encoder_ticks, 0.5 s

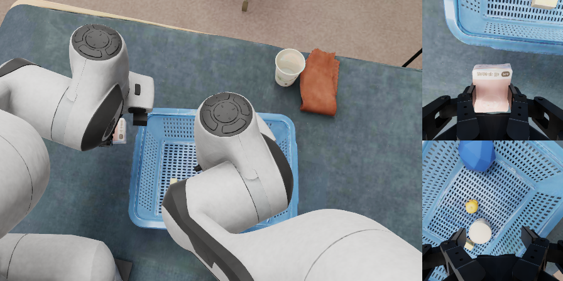R joints 28 -18 20 -161 11 143 38, 250 14 147, 0 0 -100, -69 -72 0, 77. L joints 12 -27 -16 -169 4 140 26, 306 271 142, -5 17 -98, -97 -25 1, 42. Camera 28 -19 989, 33 8 -94, 23 -97 0
2368,1838,2279,214,2168,3677,2477,77,2183,1739,1870,121,2096,3642,2338,42

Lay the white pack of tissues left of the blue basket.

2360,2010,2338,256,2083,3807,2554,77,2349,1988,1837,134,2321,3865,2195,2
